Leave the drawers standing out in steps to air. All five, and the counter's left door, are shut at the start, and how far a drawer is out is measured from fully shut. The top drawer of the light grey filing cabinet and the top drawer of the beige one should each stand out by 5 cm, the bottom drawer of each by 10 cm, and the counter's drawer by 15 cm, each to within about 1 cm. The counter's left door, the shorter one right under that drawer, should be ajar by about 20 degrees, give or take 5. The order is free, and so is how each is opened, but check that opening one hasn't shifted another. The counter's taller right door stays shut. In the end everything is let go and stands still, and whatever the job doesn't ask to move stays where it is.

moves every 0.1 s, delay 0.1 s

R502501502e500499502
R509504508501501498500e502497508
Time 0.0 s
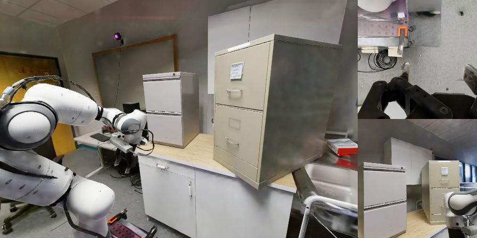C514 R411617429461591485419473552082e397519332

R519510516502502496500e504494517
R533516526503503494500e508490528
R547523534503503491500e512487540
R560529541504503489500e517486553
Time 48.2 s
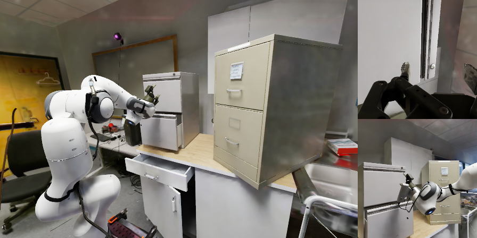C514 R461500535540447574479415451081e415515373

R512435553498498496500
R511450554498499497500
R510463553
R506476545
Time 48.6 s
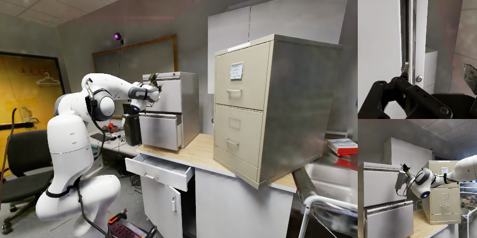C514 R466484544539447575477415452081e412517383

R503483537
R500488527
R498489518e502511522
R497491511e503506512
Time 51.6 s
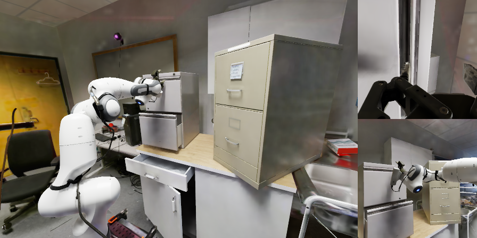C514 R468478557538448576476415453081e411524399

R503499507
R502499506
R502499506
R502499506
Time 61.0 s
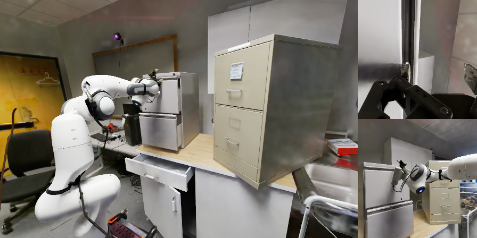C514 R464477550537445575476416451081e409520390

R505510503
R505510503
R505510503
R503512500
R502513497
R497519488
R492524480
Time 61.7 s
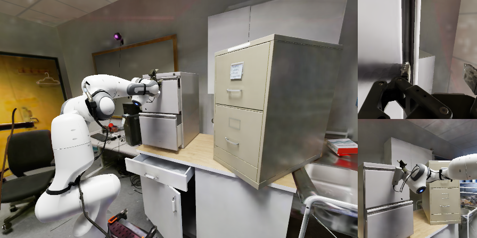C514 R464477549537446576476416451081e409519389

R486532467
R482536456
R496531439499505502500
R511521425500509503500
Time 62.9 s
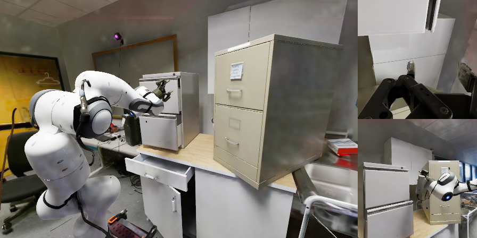C514 R490501505561462570478407469066e425516346

R566507432495519507494e490505470
R567507432495518507500
R567508433495518507493
R568508433494518508500
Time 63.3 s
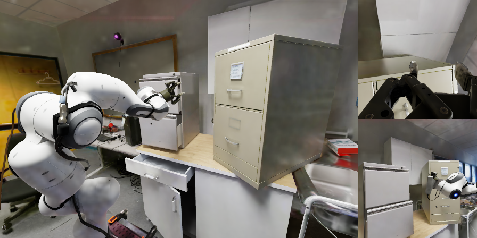C514 R511506485575472560480404479059e423518337

R569508433494518508493e484500492
R570508433494518508500e482497499
R570508433494519508494
R570507435494519507500
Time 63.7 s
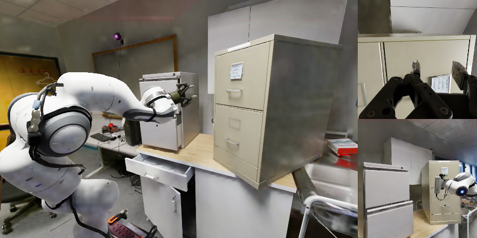C514 R530512465585482549486402489052e419518333

R571505442494518507493
R574504447495518507500e493489535
R570498467496514505494e499487548
R565492486498510502500
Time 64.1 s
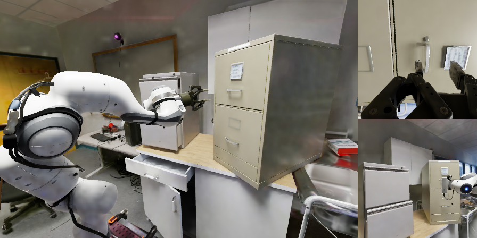C514 R545516450592490538491401495044e417518334

R553488502499506500500
R544487510500504500500
R534486508501504500500
R528485504502504499500
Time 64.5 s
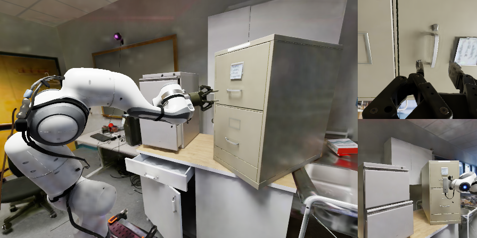C514 R556517449593493535493400499042e418515344

R522485500502504499500
R518485498502503499500
R516486496502503500500
R514486496502503500500
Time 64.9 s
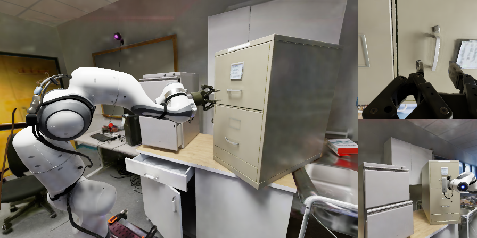C514 R559517451593493535492400499042e419515348

R514486495502503499500
R514486496502503499500
R514486496502503499500
R514486496502503499500
R514486496502503499500
R514487496502503499500
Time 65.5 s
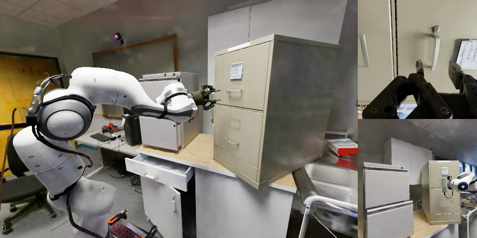C514 R559516451593492535492400499042e419515348

R512489497502503500500
R508493499
R505495500
R504496499
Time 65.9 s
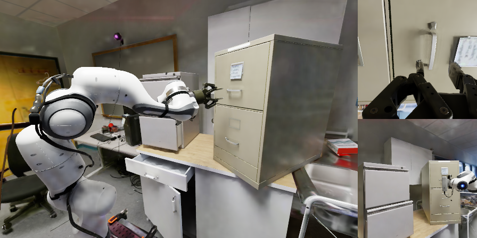C514 R561514450594492533492400498042e420515350

R504496499
R503496498
R503496498
R503496498
R503496498
R503496498
R503497499
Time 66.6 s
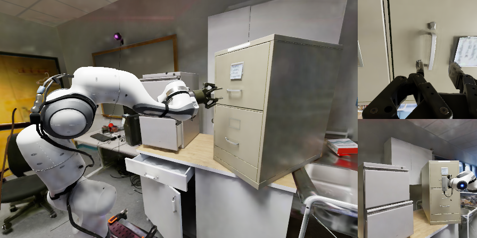C514 R562514450594492533492400497042e420515350

R503498499
R502500499
hold
hold
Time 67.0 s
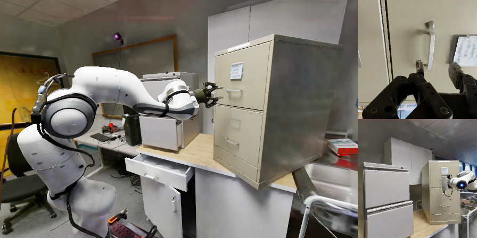C514 R562513450594492532492400496042e420515351

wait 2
R507499502
R512498506
R522497513
R530496520
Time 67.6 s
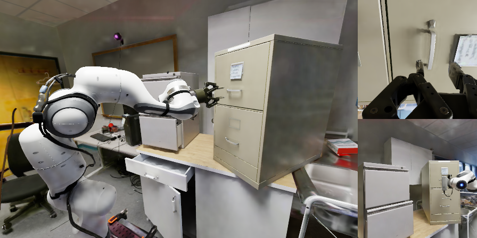C514 R565513450594492532493400498042e421515354

R534496523
R535495524
R529495521
R523495517
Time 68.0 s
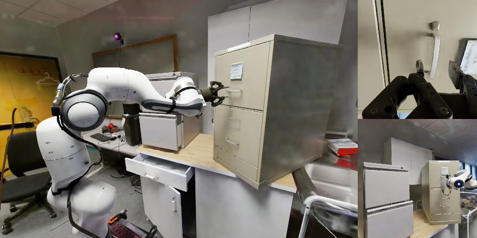C514 R573513455595493532493400499042e425515364

R516496512
R512497507
R508498504
R505498502
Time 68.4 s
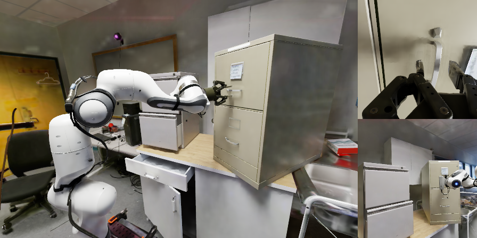C514 R577512458594492532492400499042e427516371

R503498501502499500460
R501499501502499500460
R501499500502500500460
R501500500502500500470
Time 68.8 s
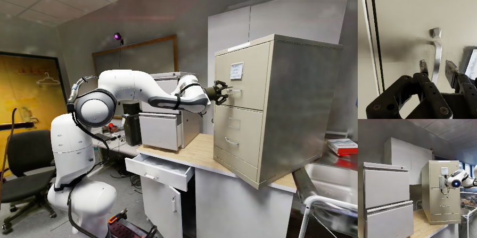C514 R578512458594492532492400499026e427517372

R501500500502500500478
R501500500502500500487
R501499500502500500490
R501499500502500500490
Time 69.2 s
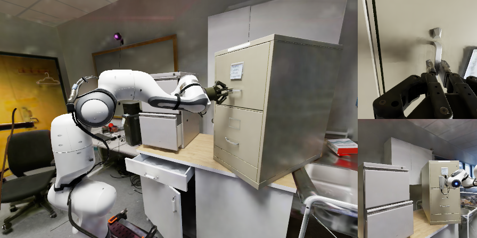C514 R578512458594492532492400499010e428517372

R501499500502500500490
R501499500
hold
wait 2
R498499499
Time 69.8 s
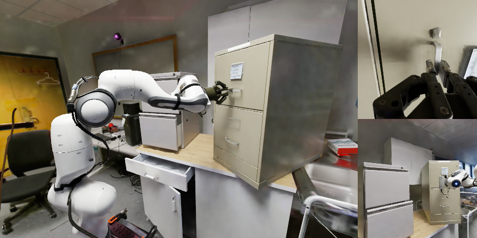C514 R578512458594492532493400497010e427517372

R495499497
R487500494
R479500490
R472500486
R465500483
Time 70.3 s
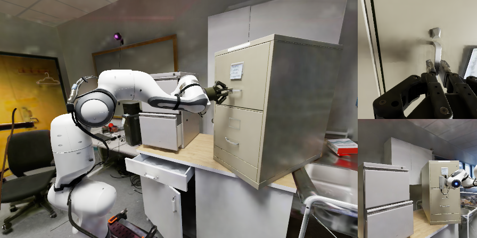C514 R577512458594492532493400497010e427517371

R464500483
R466500483
R471500485
R475500488
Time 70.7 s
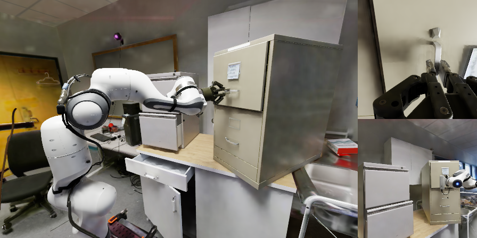C514 R572512455595492531493400496010e425515365

R480499490
R483499491
R485499492
R486499492
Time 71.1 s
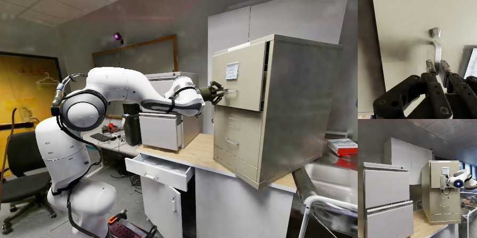C514 R570512454594492532493400496010e423515361

R486499493
R486499493
R487499493
R488499494
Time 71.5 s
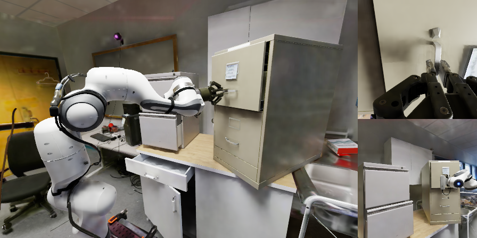C514 R569512454595492532493400496010e423515361

R489499494
R491499495
R492499495
R493499496
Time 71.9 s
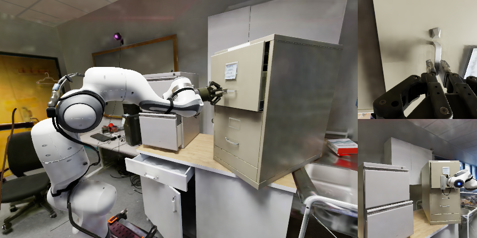C514 R568512453595492532493400496010e423515359

R494499496
R494499496
R495499497
R495499497
R495499497
R495499497
R495499497
R495499497
R496499497
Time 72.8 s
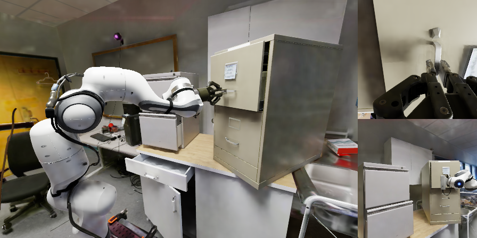C514 R568512453595492532493400496010e422515358

R497499498
R498499498
hold
hold
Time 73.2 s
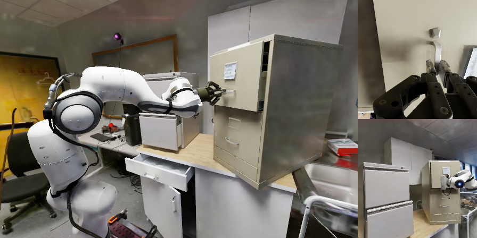C514 R567512453594492532492400496010e422515356

hold
hold
hold
R501499499499500499531
R501499500499500499531
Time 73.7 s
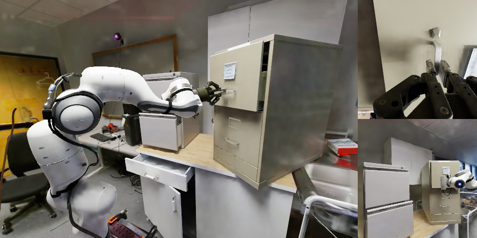C514 R566512453594492532492400497011e422515356

R501500500499500500530
R501501501500500501521
R502503502501500501513
R502504504501500501505
